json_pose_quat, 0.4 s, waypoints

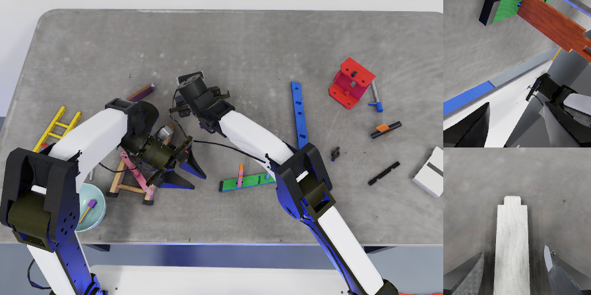R 537 100 23, 68 23 -70, 32 -95 -1, 47. L 258 79 108, -36 -77 -52, 35 -63 69, 41. Camera 13 15 839, 41 1 -91, 2 -100 0
{"right": {"position": [0.537, 0.100, 0.023], "rotation": [0.065, -0.910, -0.148, -0.382], "gripper": 0.047}, "left": {"position": [0.258, 0.079, 0.108], "rotation": [0.423, 0.868, 0.082, -0.246], "gripper": 0.041}}

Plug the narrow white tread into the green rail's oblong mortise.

{"right": {"position": [0.540, 0.103, 0.013], "rotation": [0.060, -0.913, -0.155, -0.373], "gripper": 0.048}, "left": {"rotation": [0.422, 0.868, 0.082, -0.247], "gripper": 0.042}}
